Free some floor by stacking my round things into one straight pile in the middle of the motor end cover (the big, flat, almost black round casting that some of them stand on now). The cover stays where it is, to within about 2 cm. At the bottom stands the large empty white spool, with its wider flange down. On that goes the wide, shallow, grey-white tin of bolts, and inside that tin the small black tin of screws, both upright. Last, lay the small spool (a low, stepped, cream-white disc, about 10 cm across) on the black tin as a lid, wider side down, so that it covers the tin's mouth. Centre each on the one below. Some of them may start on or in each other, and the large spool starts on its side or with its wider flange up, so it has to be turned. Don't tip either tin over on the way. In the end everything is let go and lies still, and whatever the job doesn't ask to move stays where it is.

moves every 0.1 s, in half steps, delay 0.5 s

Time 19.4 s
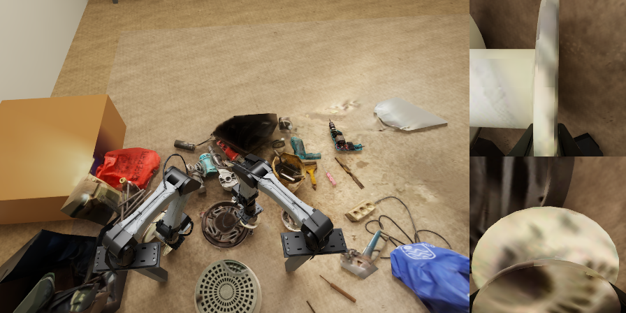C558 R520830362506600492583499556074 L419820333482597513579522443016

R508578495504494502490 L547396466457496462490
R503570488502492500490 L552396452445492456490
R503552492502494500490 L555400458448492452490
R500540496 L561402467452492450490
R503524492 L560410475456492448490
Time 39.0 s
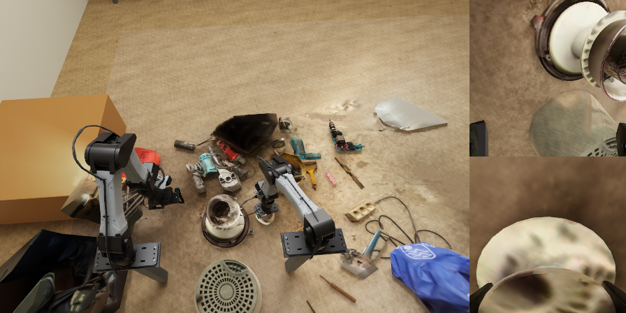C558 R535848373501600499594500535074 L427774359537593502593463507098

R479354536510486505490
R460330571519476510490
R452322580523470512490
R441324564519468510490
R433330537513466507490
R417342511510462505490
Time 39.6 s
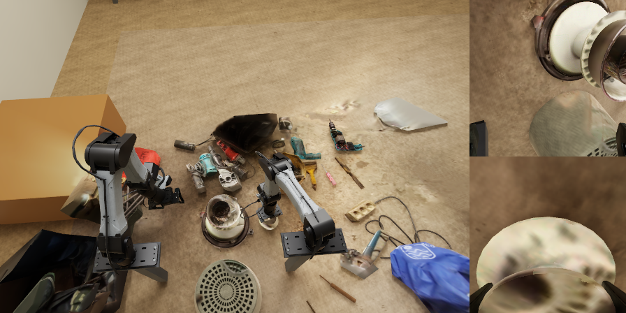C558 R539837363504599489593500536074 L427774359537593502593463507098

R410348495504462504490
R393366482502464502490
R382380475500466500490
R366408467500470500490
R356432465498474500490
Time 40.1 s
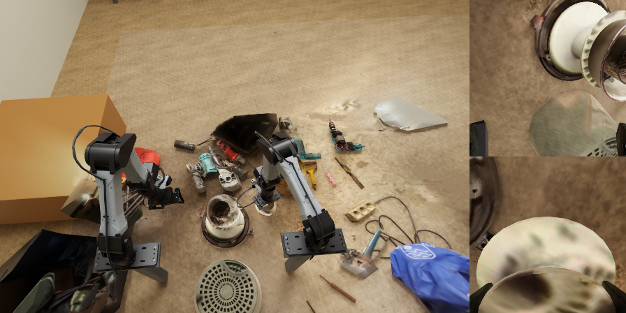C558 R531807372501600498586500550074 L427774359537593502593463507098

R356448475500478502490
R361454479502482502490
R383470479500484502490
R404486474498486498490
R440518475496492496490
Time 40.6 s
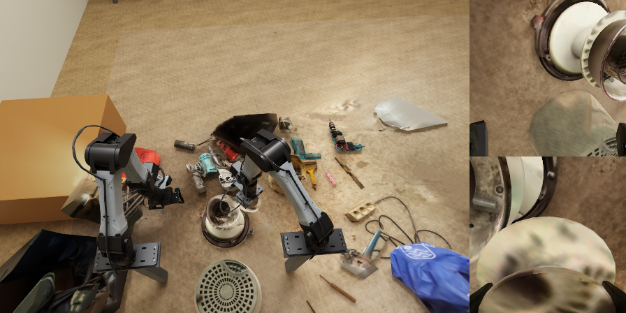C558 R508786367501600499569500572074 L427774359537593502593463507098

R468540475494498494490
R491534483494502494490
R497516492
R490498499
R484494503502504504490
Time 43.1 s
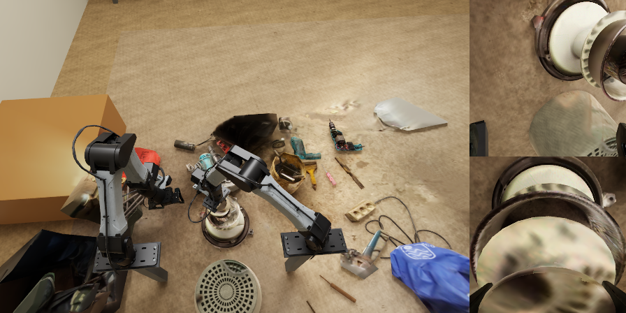C558 R474785364501600500556500583074 L427774359537593502593463507098

R515512493
R515512493
R515512493
R513510493
R506504496
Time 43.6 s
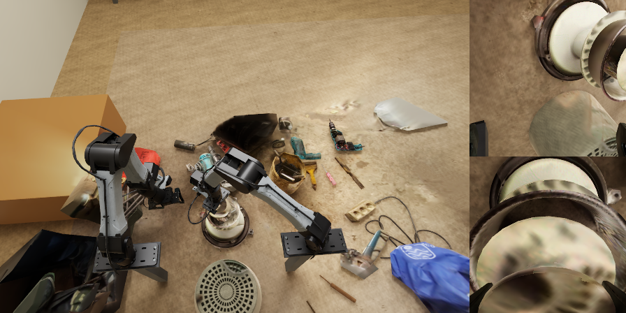C558 R475788362504600497556500583074 L427774359537593502593463507098

hold
R502500502500500500525
R502500502500500500525
R502500502500500500521
hold
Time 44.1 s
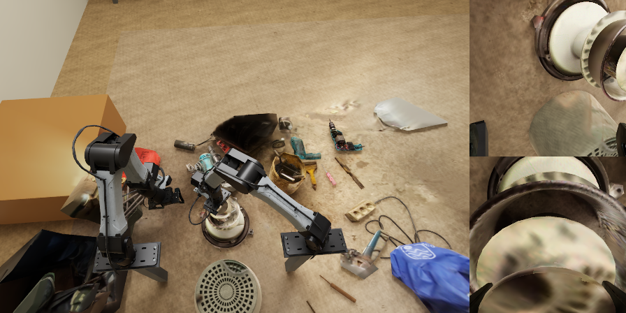C558 R477790361506600496556500583074 L427774359537593502593463507098

hold
hold
hold
hold
R500476502
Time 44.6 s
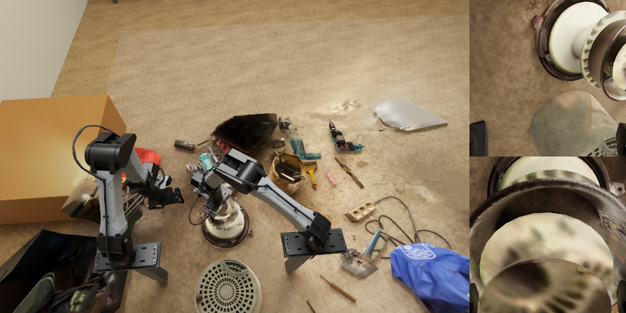C558 R477790361506600496556500583097 L427774359537593502593463507098

R500452500
R500412500
R498372504
R529378512501518512500
R569408515498538522500
R615454513494558528500
R623484518491570535500
R604488524495572544500
R580482532502570552500
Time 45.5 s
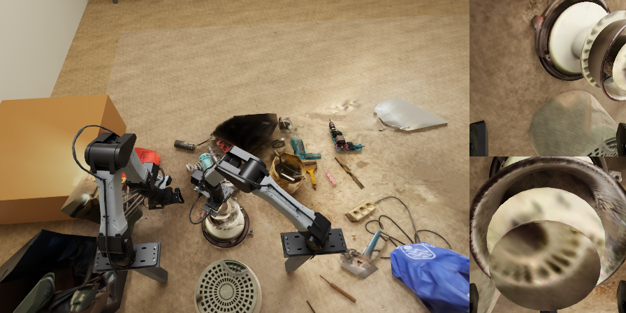C558 R479778360507600495556500583097 L427774359537593502593463507098

R565476541508566553500
R563476543508562553500
R553478544510554547500
R547476542511548543500
R533476539511538537500
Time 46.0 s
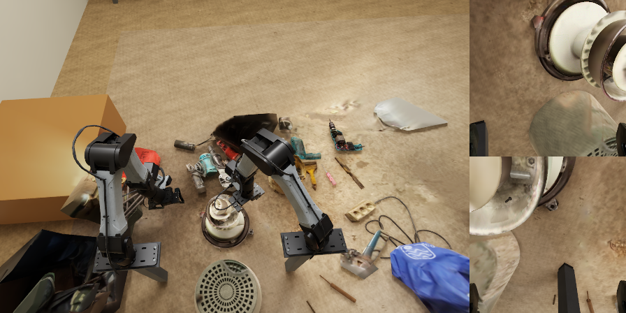C558 R513776358497599485586510550097 L427774359537593502593463507098

R525474534511530535500
R504474530514516527500
R488476521512504521500
R476476518513498517500
R475476516513496517500
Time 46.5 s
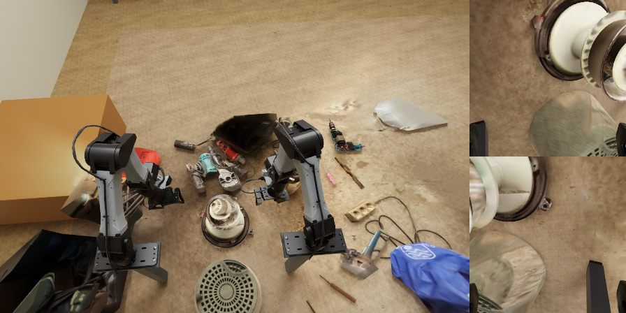C558 R532777361475596489596526511097 L427774359537593502593463507098

R477478516513496515500
R479478514511496515500
R481480515509496511500
R487486515507496509500
R491492507506498504500
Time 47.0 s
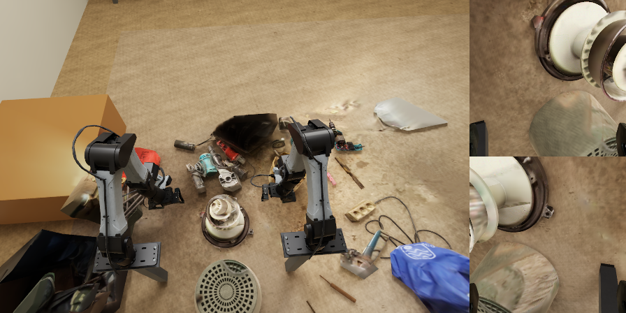C558 R536776363469595493595531502097 L427774359537593502593463507098

hold
hold
hold
hold
hold
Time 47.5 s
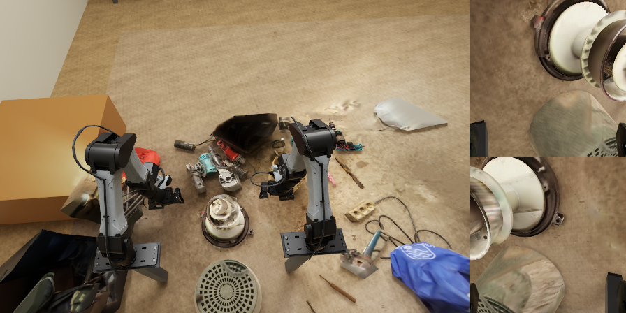C558 R533774365463593497593537505097 L427774359537593502593463507098

hold
hold
hold
hold
hold
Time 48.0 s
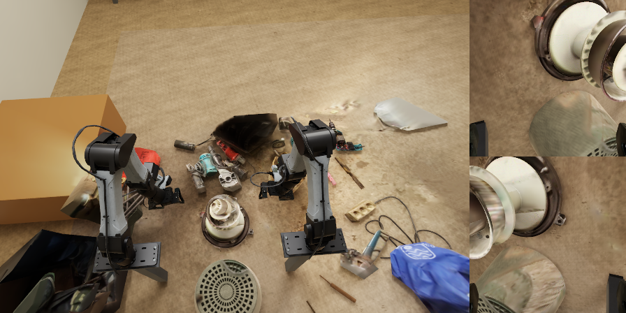C558 R533773365463593497593537505097 L427774359537593502593463507098

hold
hold
hold
hold
hold
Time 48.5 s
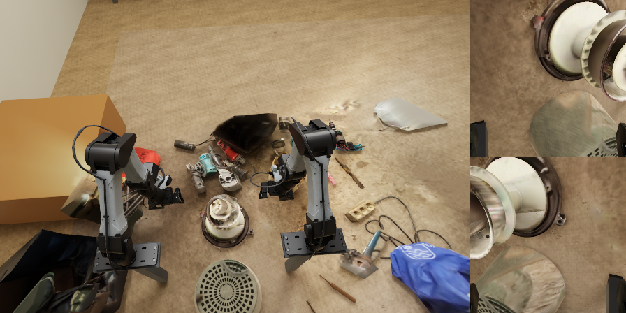C558 R533773365463593497593537505097 L427774359537593502593463507098

done
